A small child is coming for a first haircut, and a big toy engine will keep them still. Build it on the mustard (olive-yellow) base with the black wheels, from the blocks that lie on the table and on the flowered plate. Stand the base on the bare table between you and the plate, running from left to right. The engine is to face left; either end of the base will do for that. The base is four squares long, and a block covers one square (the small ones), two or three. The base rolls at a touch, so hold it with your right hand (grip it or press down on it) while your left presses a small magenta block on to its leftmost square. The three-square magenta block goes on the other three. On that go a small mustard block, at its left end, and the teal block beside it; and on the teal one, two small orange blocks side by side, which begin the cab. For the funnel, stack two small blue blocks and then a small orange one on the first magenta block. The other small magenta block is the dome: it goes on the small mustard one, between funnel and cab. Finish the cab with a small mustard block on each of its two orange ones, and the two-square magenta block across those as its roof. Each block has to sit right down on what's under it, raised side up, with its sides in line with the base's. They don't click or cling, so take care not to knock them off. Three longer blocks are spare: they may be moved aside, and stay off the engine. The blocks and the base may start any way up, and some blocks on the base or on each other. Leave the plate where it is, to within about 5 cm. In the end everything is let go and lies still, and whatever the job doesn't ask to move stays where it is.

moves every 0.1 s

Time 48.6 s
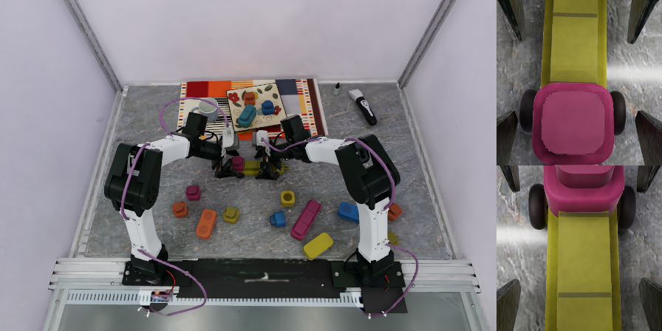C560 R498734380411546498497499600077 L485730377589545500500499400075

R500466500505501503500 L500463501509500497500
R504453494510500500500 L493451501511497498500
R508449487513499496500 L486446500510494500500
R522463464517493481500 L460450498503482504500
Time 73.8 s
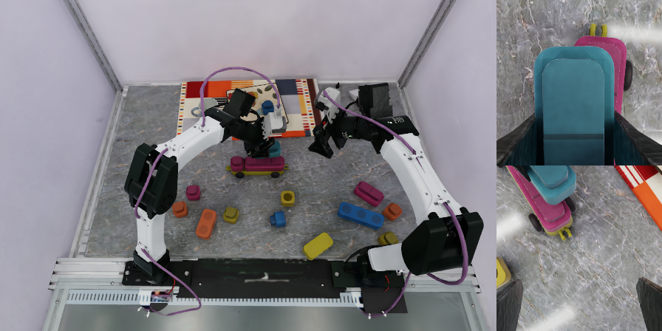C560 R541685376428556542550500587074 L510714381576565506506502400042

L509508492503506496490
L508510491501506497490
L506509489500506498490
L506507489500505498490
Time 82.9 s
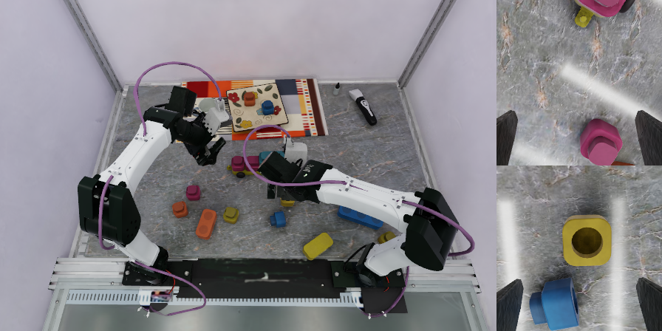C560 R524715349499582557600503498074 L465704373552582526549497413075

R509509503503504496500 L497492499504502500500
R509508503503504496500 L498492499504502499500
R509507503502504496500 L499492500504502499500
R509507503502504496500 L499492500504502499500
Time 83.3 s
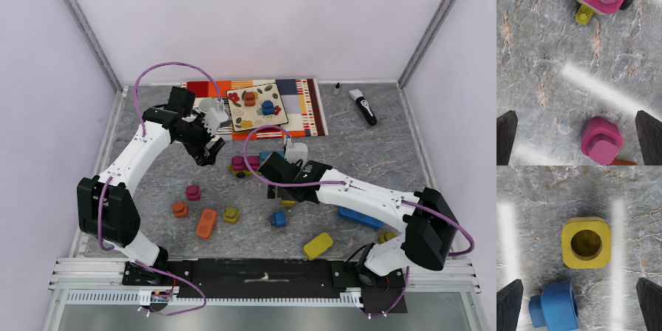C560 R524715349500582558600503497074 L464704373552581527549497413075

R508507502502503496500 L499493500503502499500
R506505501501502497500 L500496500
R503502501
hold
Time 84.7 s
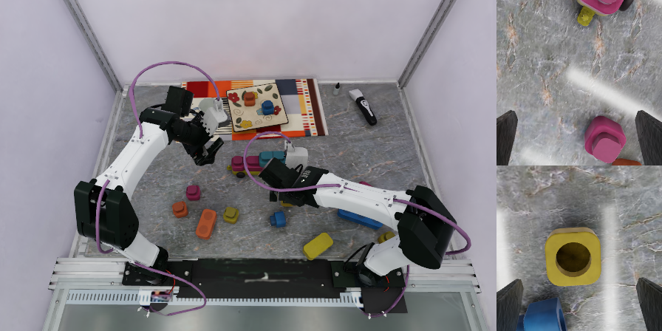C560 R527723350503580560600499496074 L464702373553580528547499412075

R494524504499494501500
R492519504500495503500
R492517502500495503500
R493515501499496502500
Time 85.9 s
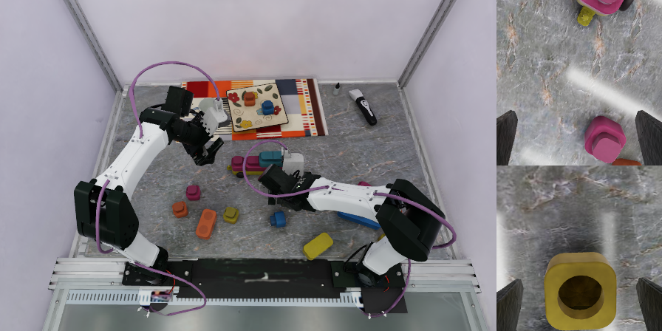C560 R526733353502579561600499499074 L464702373553580528547499412075

R498504497497496501500
R497503496497497501500
R497503496497497501500
R497502497498497501500
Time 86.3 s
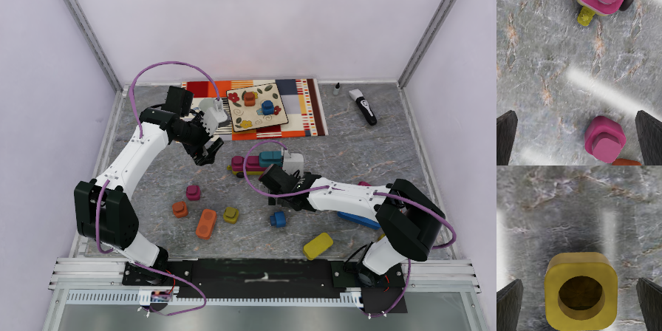C560 R525733353500580560600500500074 L464702373553580528547499412075

R498502497
R499501498
hold
hold
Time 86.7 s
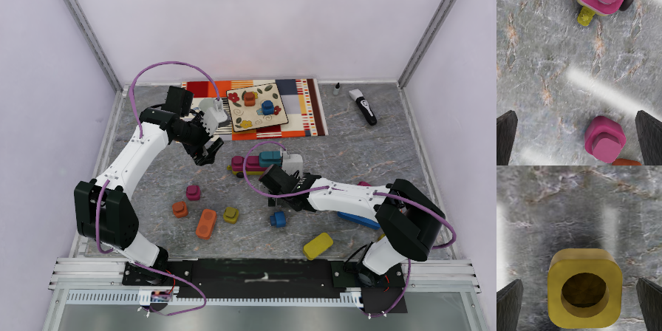C560 R525734352499581559600500502074 L464702373553580528547499412075

hold
hold
R500499501500501500460 L502495499501498499509
R500499501500501500460 L505490498502497497509
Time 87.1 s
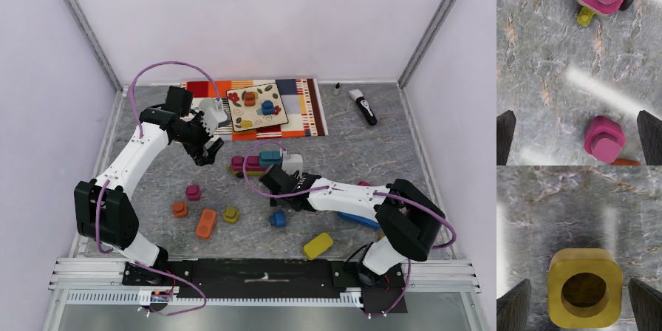C560 R525734352499581559600500502052 L464702372553580528548499412080

R500499501500501500461 L511480494506492490507
R500499500500501500483 L515469492511487483500
R500499501500501500483 L524454485517483471500
R500499501500501500483 L532441484521481462500
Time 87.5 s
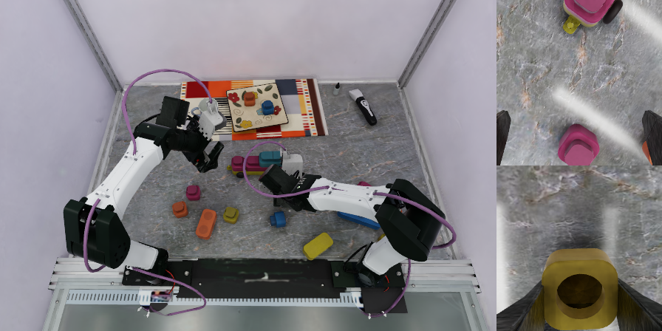C560 R525734352499581559600500502041 L467699367558571539559496419083

R500494501501500501490 L539434483522482452500
R500489501502500503490 L542430484520484446500
R496481502502502508490 L541428481518490442500
R492474502501503514490 L538425477516494441500
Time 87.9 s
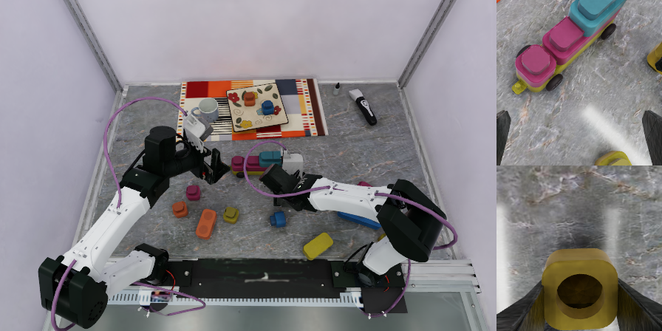C560 R525732352498580559600502502041 L478688358574533558566479427083

R477467503495506528490 L534424475515500444500
R462463504489508541490 L530424473515503448500
R448453505482508553490 L526431480513505458500
R437441506478507561490 L524440486511505466500
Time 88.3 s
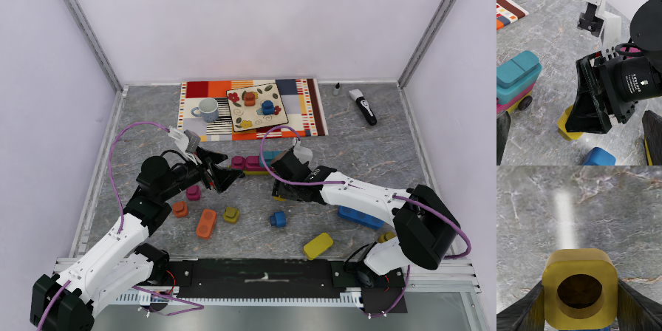C560 R518725354477583552594533488041 L489676348583494555549460422083

R435421505476503567490 L520450497509503476500
R436405504475500571490 L518459503507500483500
R450391504477496569490 L512472508505498489500
R463382504479492566490 L507475508505497492500
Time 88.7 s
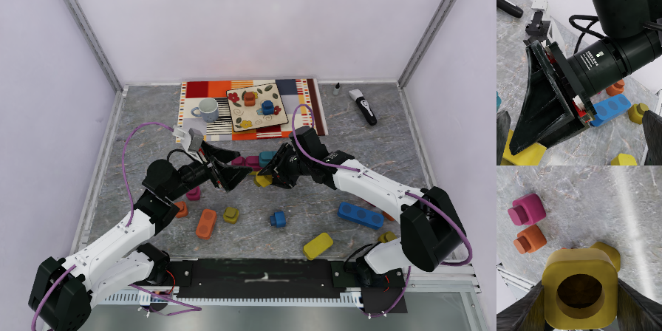C560 R505709358441571539564570469041 L495671347585484551539455420083

R480382503484489558490 L502473508506496493500
R493385501489487552490 L502470507507496493500
R501400496493485542490 L501472506507496494500
R504413491497484534490 L501473506506496494500
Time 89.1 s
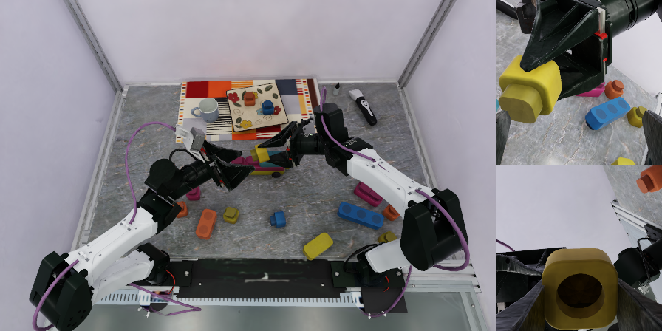C560 R503680364412539528523586454041 L496671348584483551539454420083

R504430489500485526490 L499472505507496494500
R503443489502487520490 L499471505507496494500
R499457488503489514490 L499472505507497494500
R495467488504490511490 L499473505506497495500
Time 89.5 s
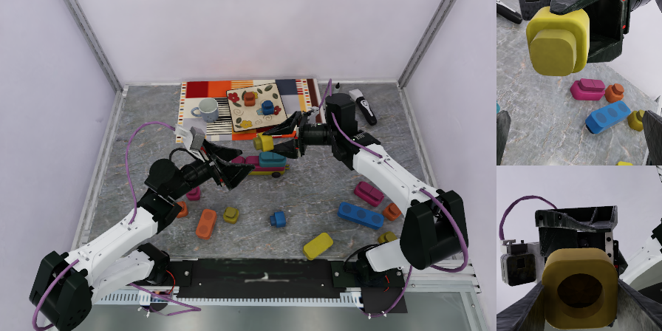C560 R505668364405525521512587452041 L496669349584481551539455420083

R494474489505492508490 L499475504506497495500
R496479491505493506490 L498483502504498497500
R496482492505494505490 L499493501
R497483492505495505490
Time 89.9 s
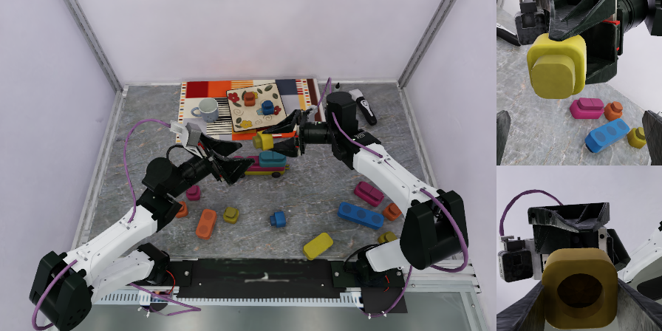C560 R504666363404522519510587452041 L496664350582476552539457419083

R497484493505495504490
R497485493505495504490
R497487493504495503490
R497490494503497503490
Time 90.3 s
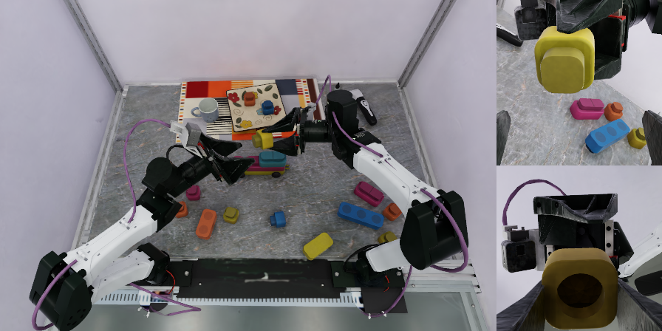C560 R504663362403519517509589455041 L496664350582476552539457419083

R498495496502498502490
R500498498
R501501500
R501502500
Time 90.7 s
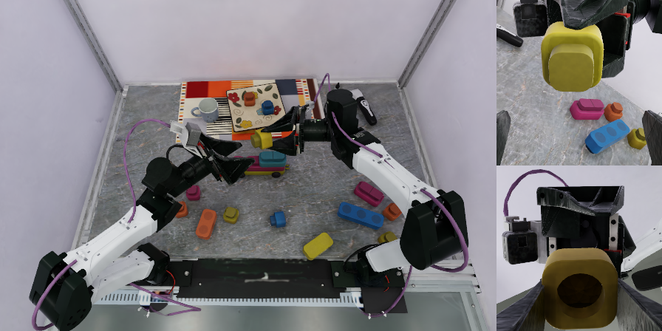C560 R503662361403517515509590457041 L496663350582476552539457418083

R501502500
R501502500
R501503500 L500502500
R501503500
R501503500
R501503500
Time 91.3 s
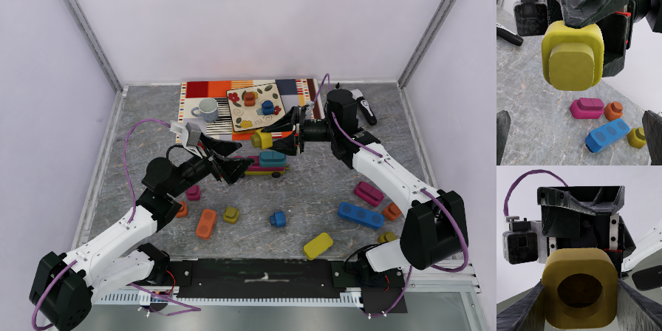C560 R503662361403517515509590457041 L496664350582476552539457419083

R501502500
hold
hold
hold
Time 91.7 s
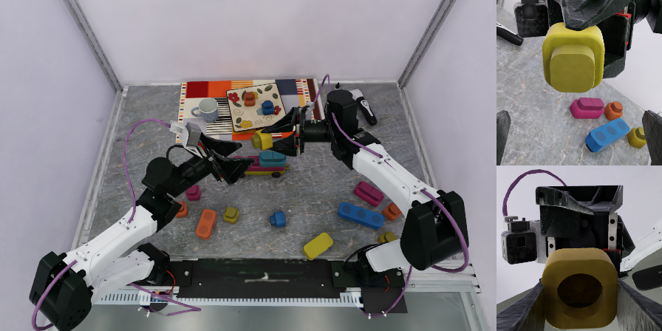C560 R503662361403517515509590456041 L496664350582476552539457419083

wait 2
R500502502
R500501502 L503500502
R500501502 L506500505501500499500
L513498510501501499500
L518496514502501499500
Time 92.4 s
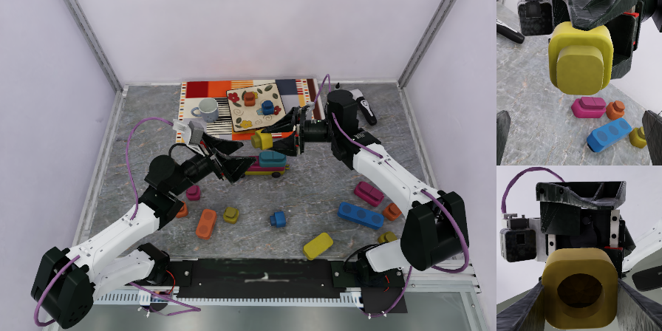C560 R503662361403517516509590457041 L498665352582478552540456419083

L518492511503501498500
L516488508504501497500
L513487506505500497500
L511487508505499497500
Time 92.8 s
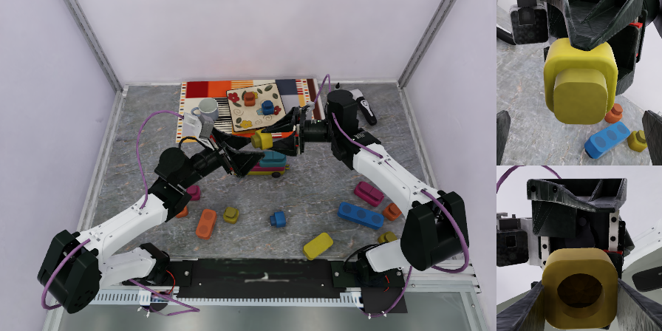C560 R503662361403517516509590457041 L503665354584478550538456418083

L510489507504498497500
L507492506503498498500
L506492505503498498500
L506492506503498498500
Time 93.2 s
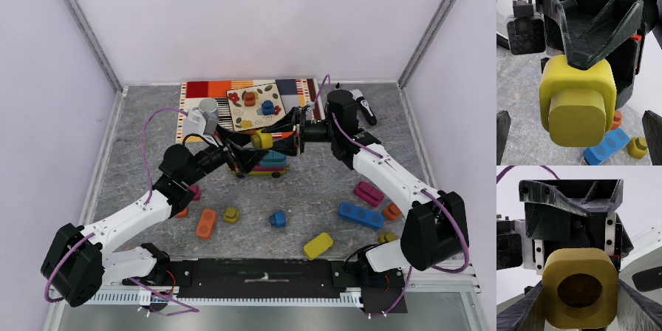C560 R503662361403517516509590457041 L505663356583477550537456418083

L506493506503498499500
L507495505503499499500
L506495504503499499500
L504496504503499499500
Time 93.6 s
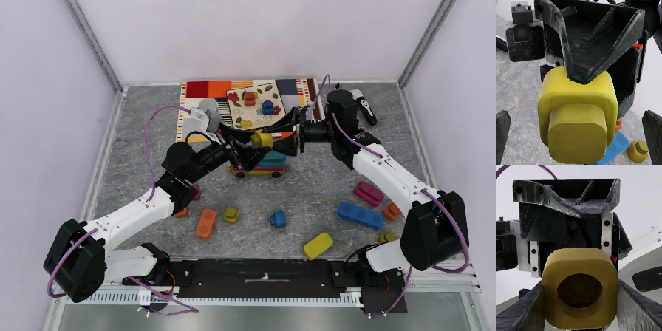C560 R503662361403517516509590456041 L507662357583477550537456418083

L503496503503498499500
L501495502503498499500
L501494501504498499500
L501495501504499499500
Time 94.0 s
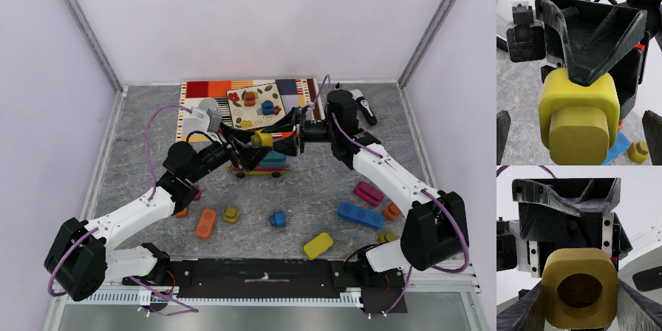C560 R503662361403517516509589456041 L507663357583477550537456418083

L501495501503499499500
L501496501503499499500
L501497501
hold
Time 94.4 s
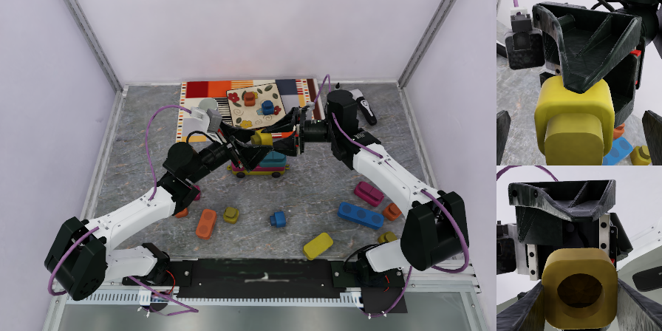C560 R503662361403517516509589456041 L508661357583474550538458417083

hold
hold
hold
hold
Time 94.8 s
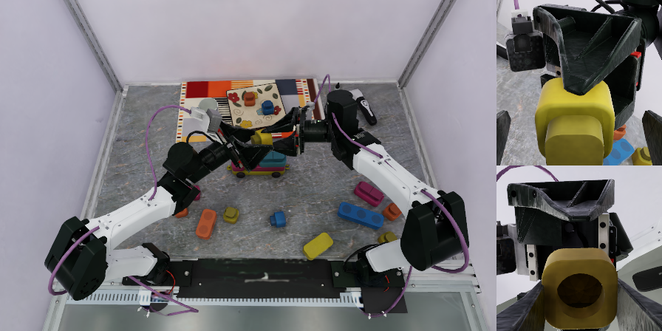C560 R503662361403517516509589456041 L508661357582474550538459417083

L500501500499500500460
L500501500499500500460
L500501500499500500460
L500501500499500500479
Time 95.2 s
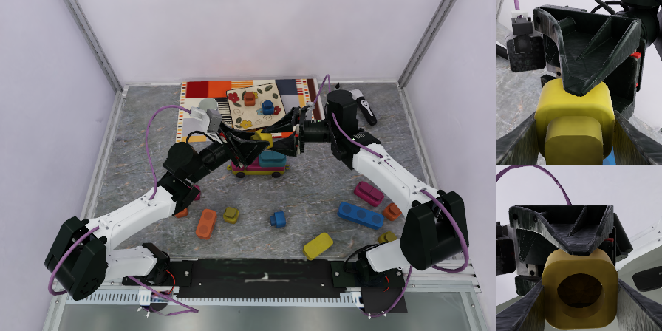C560 R503662361403517516509589456041 L508661358582474551538459417042

L500501500500500500483
L500501500500500500483
L500501500500500500483
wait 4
R500499500500500500527
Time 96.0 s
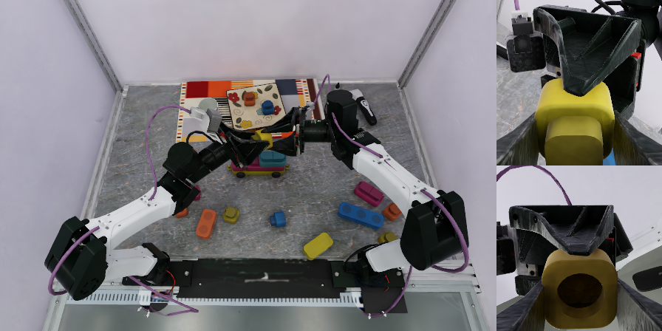C560 R503662361403517516509589456042 L508661358582474551538459417042

R500500500500500500527
R500500500500500500524
hold
hold
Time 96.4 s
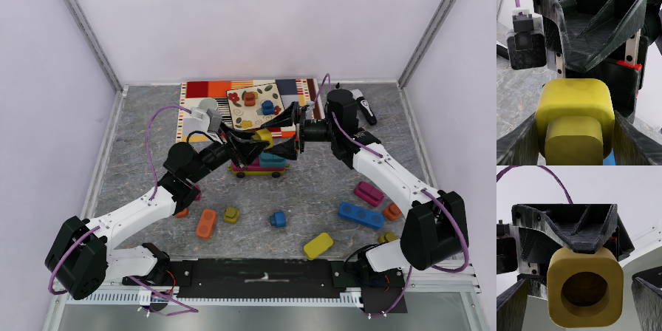C560 R503662361403517516509590457067 L508661358582474551538459417042

R500502500
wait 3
R507501500
R513500500500501499500
R524498497
R533495492
R548492485503500499500 L495504500499499502490
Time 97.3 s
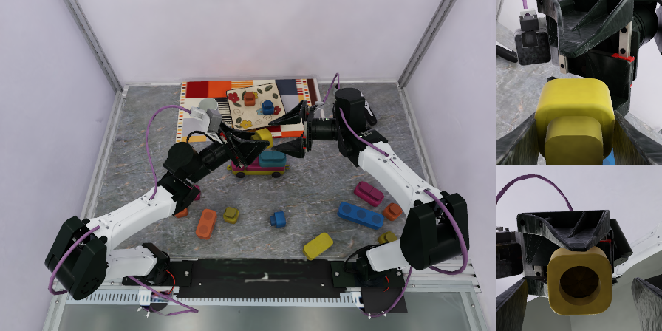C560 R510663365404519520508588454067 L508661358582474551538459417042

R560491479505501499500 L490507501499498504490
R573504482508510491500 L490515511499497512490
R580520488508518484500 L492524520499495521490
R580544493506524473500 L496540534498495535490
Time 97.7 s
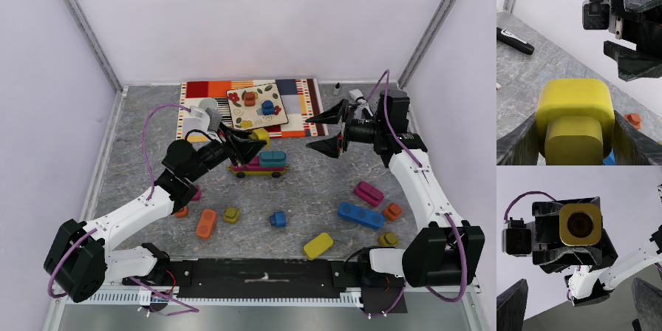C560 R531662365409523535507591459067 L506663359582478553543461418042

R578561496503527465500 L500549542498496545490
R574574494498526459500 L498561542497500554490
R571580489493523456500 L492574537495504560490
R571579481488519454500 L482579525493510563490
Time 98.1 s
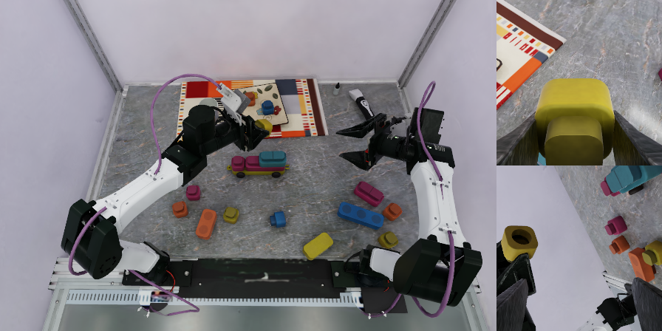C560 R558680368440552561526585454067 L507675375581517555558487419042

R573577476485516452500 L474577516492516563490
R575572467482513452500 L467572506491521561490
R577568460479511452500 L464567499489525558490
R574560452476508454500 L463561493486529553490
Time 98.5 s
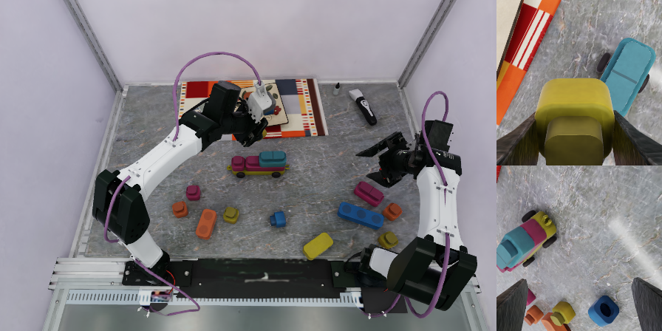C560 R580701361478579557549559437067 L502691383568561541543512410042

R572553448474505456500 L462557488484531549490
R563543448474503462500 L467553485483529540490
R556536449475502467500 L473549482483527533490
R544527455478501473500 L479545480485520524490
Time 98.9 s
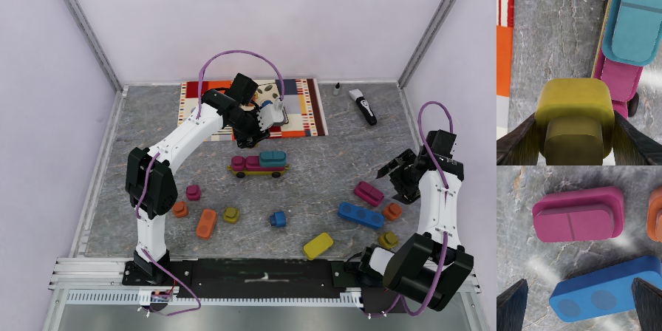C560 R598713349510592539561525425067 L496705384549586517514512402042

R535522461481500479500 L485539481488514516490
R525517469485499484500 L487530483491508510490
R518514475488499488500 L491522485493505506490
R511513481491499492500 L493520485493503505490
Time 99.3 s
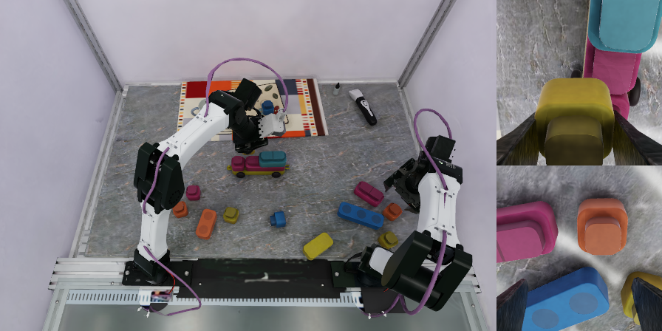C560 R605718342523593527563507423067 L493712383542590510506508401042

R508511486493500494500 L494519486493502504490
R505508489495500496500 L496515488494501504490
R505506492497500497500 L496513489494501503490
R504505493497500497500 L496512490494501503490
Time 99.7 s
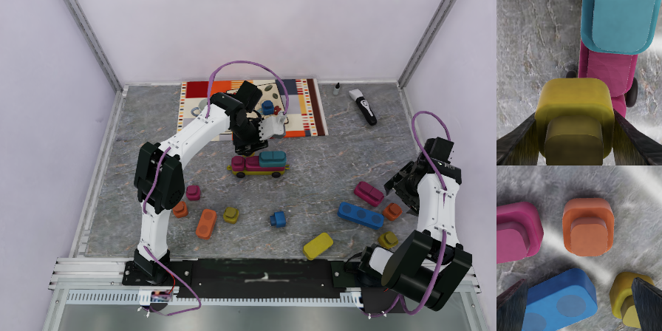C560 R606719341525594525563504423067 L493713382542590509505508400042

R503505494498500498500 L495511490494501503490
R502505494498500498500 L495511490494501503490
R502505494498500498500 L495510490494501503490
R502504495 L495509490495501503490
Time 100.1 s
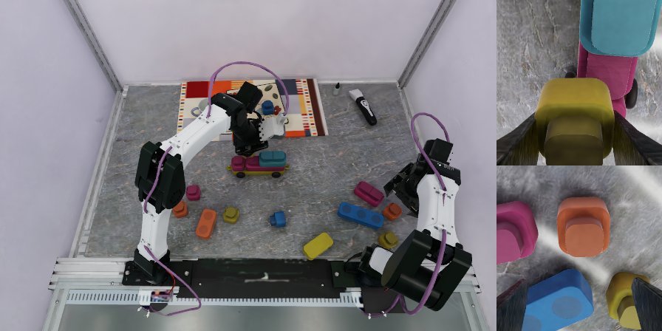C560 R606720340525594523563502423067 L493714382541591508505507400042

R502501497 L495507490495501502490
R502499499 L496504491496500502490
R501498500 L498501494
L500500497
